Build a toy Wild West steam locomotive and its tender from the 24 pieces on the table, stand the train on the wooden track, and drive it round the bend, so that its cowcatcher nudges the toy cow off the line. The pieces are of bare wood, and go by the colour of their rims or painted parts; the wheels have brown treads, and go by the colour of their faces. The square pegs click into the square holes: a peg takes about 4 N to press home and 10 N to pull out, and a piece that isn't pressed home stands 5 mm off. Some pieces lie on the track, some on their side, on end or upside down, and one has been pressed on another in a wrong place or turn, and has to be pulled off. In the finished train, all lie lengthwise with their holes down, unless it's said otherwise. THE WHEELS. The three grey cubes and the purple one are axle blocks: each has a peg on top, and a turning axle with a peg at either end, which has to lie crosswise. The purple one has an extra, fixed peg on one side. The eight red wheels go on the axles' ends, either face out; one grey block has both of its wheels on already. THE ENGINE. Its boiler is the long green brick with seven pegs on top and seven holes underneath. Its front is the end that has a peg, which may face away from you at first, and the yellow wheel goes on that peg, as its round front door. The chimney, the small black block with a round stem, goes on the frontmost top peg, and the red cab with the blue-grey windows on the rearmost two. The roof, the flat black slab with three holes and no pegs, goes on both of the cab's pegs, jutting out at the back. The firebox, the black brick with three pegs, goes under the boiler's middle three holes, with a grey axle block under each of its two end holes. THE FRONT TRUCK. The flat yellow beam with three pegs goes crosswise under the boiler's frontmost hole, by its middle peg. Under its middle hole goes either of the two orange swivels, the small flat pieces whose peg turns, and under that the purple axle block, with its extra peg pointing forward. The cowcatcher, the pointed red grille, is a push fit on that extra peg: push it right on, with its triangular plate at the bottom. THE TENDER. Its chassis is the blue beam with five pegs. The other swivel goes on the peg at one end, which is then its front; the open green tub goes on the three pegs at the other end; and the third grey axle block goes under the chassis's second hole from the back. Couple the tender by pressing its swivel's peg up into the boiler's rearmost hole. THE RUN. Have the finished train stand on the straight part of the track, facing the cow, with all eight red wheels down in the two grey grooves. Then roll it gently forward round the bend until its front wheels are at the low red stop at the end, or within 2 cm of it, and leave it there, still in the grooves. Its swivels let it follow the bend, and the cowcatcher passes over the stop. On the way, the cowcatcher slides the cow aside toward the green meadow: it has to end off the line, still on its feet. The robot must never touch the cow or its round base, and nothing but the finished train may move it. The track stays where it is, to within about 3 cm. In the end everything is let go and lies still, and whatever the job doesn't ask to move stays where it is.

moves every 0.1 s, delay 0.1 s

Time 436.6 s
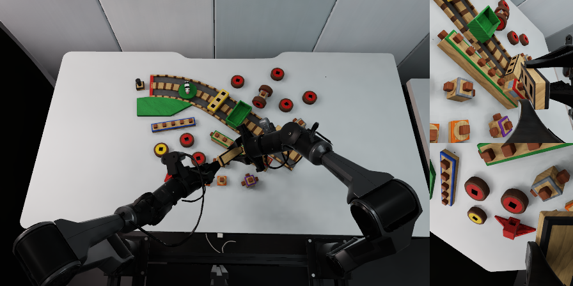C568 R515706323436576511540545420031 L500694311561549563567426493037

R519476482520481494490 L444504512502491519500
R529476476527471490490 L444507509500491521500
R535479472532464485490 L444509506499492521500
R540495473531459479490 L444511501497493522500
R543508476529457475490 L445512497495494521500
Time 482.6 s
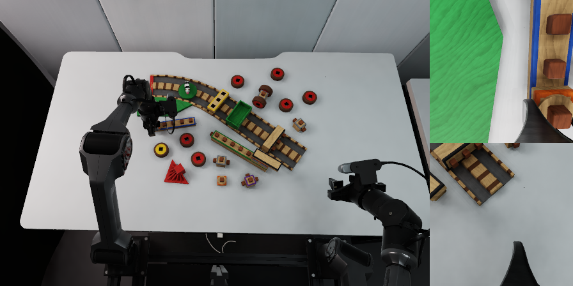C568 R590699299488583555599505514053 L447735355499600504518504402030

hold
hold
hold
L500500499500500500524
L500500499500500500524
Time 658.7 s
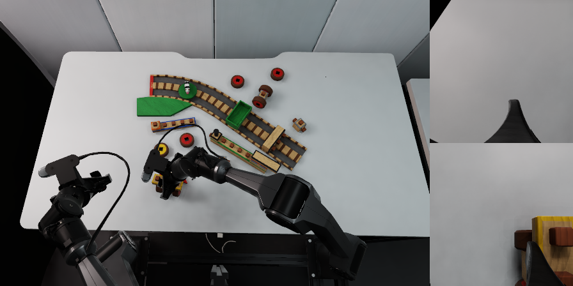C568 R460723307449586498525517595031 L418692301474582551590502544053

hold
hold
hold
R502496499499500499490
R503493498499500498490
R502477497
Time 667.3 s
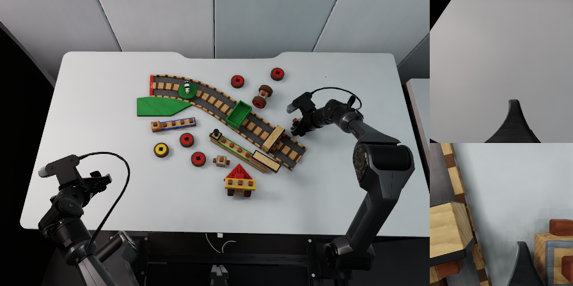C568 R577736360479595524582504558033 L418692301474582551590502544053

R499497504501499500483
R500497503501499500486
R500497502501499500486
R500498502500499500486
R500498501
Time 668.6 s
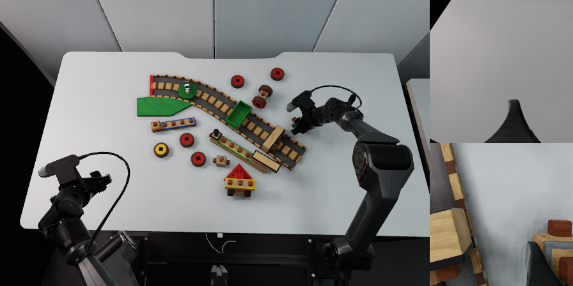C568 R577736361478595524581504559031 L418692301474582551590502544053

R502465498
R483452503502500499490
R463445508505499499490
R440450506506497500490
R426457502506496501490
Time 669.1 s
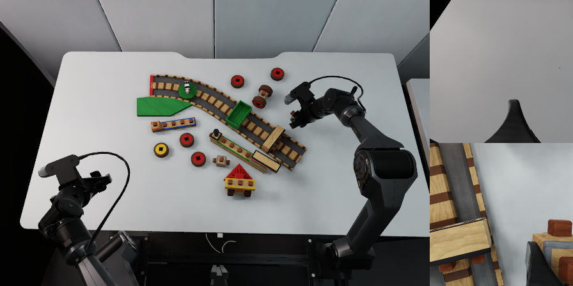C568 R567719362478594524580503561031 L418692301474582551590502544053

R419469495504496501490
R417476491503497501490
R418483485502497502490
R418489481501497502490
R420496475
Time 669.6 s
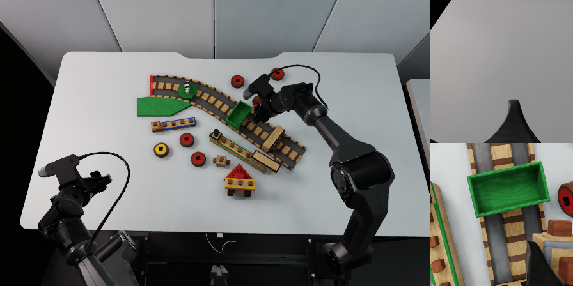C568 R532710359474593527575502566031 L418692301474582551590502544053

R421499471499498501490
R423501465499498501490
R424503462500498501490
R427506457500498500490
R429509454500498500490
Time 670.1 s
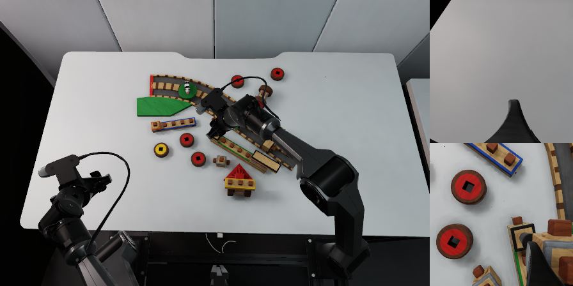C568 R498711346472593524572504570031 L418692301474582551590502544053

R434514450499499500490
R437519448499499500490
R443526445499499499490
R446531443499499498490
R455532449499499499490
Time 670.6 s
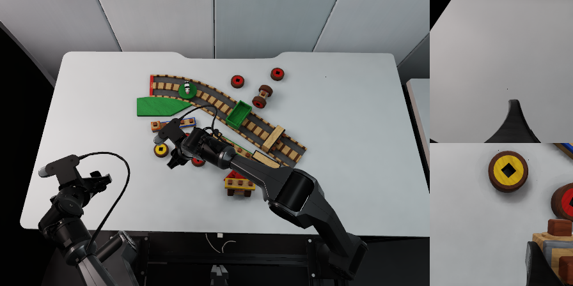C568 R471720323473594521569504572031 L418692301474582551590502544053

R462530456500498500490
R477528474
R489527490501500501490
R495520501
R499516503501501500490
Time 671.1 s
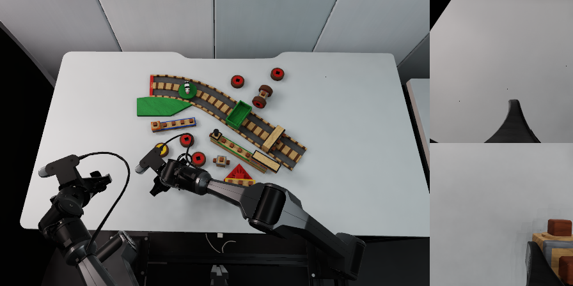C568 R461732311474595519568504574031 L418692301474582551590502544053

R500511502
R499506502
R498502502
R498501502
R498500502
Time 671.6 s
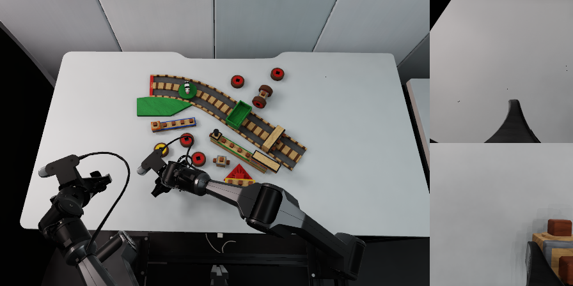C568 R462736311475595519568503573031 L418692301474582551590502544053

R498500502
hold
hold
hold
hold
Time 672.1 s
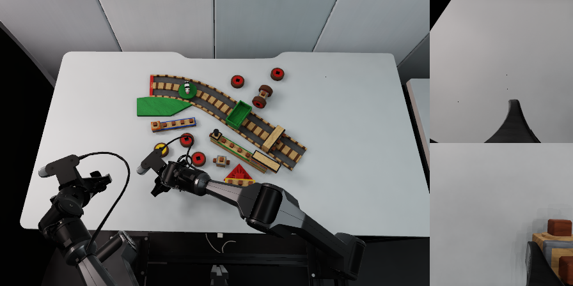C568 R461736312474595520568503573031 L418692301474582551590502544053

hold
hold
R500500500500500500524
R500500500500500500524
R500500500500500500516
hold
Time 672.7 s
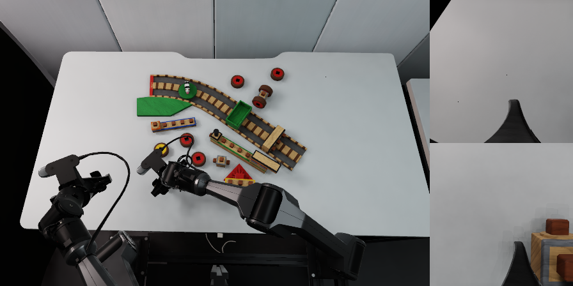C568 R461736312474595520568503573053 L418692301474582551590502544053

R501500500
hold
R503497499499500499500
R504493498
R508480494499500498500
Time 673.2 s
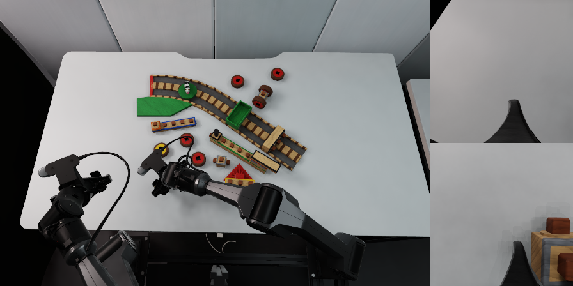C568 R462736312475595520568503573053 L418692301474582551590502544053

R512467491499499498500
R523452498502493496500
R533443506505488494500
R550453522508476487505
R564467538510467481505
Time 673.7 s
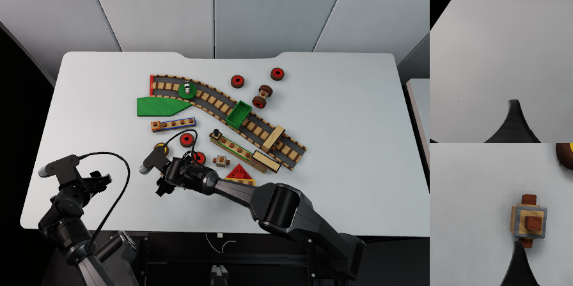C568 R469721311477595520561498579054 L418692301474582551590502544053

R576480546510460477500
R581486545509457475500
R582487538507456474500
R582487534505455474500
R584488528502454474500
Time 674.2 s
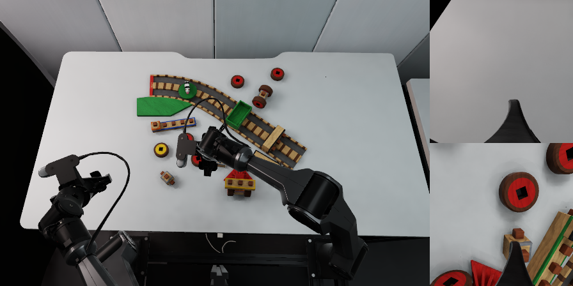C568 R502713329497597523500477597058 L418692301474582551590502544053

R586488524499453474500
R586490519497452475500
R585492516495452475500
R574507511494460479500
R563521508494468483500
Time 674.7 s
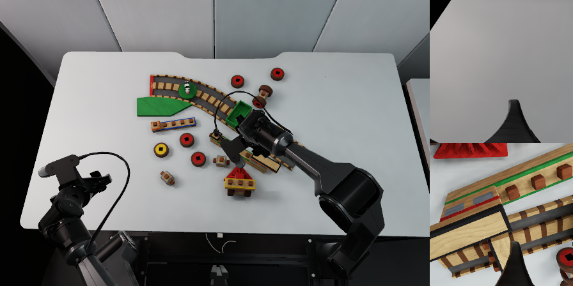C568 R535710337515596522435493576058 L418692301474582551590502544053

R540530504495482490500
R520531504497491496500
R508522503499497499500
R504517501
R503509500
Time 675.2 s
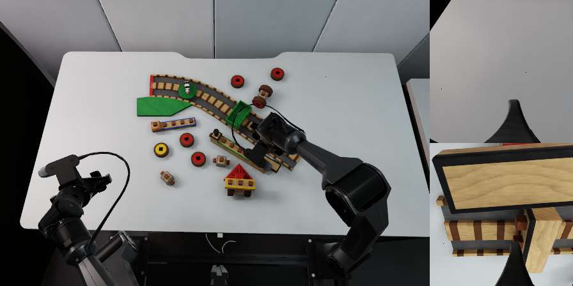C568 R545720338519596520424501565058 L418692301474582551590502544053

R503505499
R503503499
R503503499
R503503499
R503503499
R503502499
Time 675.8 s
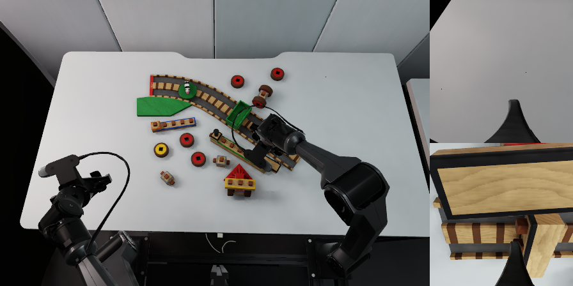C568 R545721338519596520424501565058 L418692301474582551590502544053

R502501499
R502501499
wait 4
R500504502
R500508504500499500500
R501514505
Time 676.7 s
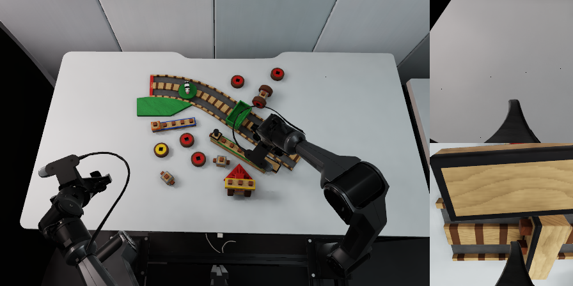C568 R546723338519596519424502565058 L418692301474582551590502544054

R501517505
R502517504
R503517503
R502512503
R501509503
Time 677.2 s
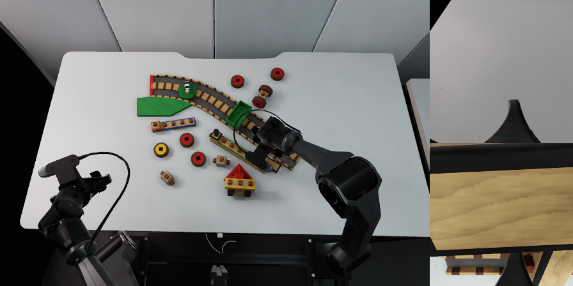C568 R547730340519596519423503564058 L418692301474582551590502544054

R500505502
R500503501500501500500
R500502501500501500470
R500501501500501500470
R499499502500501501483
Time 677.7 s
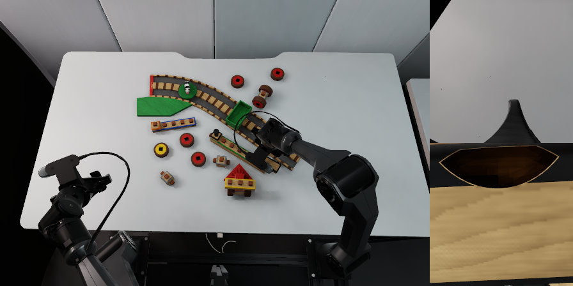C568 R547732340519596519423503564043 L418692301474582551590502544054

R499499502501501501486
R499499502501501501486
R499499501500501501486
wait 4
R501496498499500500490 L504501503501498495493
R502493496498501499490 L509501506502496490493
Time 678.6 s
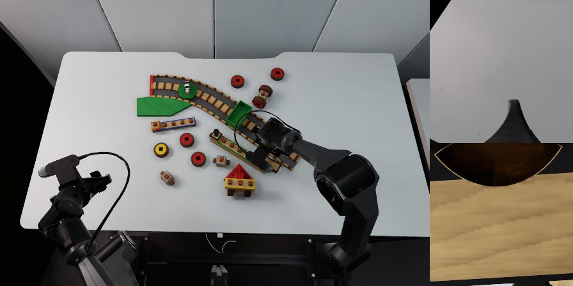C568 R548732340519596519424502565043 L418692301474582551590502544051

R496480498500502502490 L517502512503491480500
R490468500503504505490 L524504517503488471500
R470451501509513518490 L530505522502483463500
R454440501513523529490 L534505526500480458500
R442437497513530538490 L536504527497478456500
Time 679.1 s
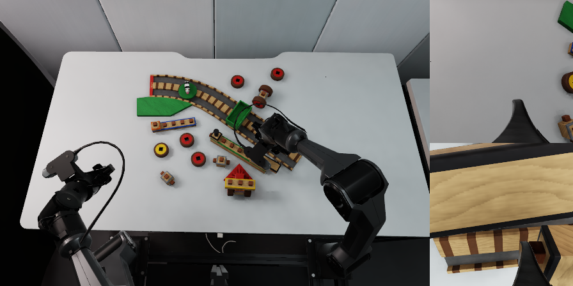C568 R542719340508597523435488575043 L426693308496587550574469559048

R437437495511533543490 L536503526495477456500
R437444493505534545490 L535502525492476457500
R439451491500534545490 L535502524490476457500
R441456491495534545490 L535501523487476458500
R442459492492534545490 L535501522484476459500
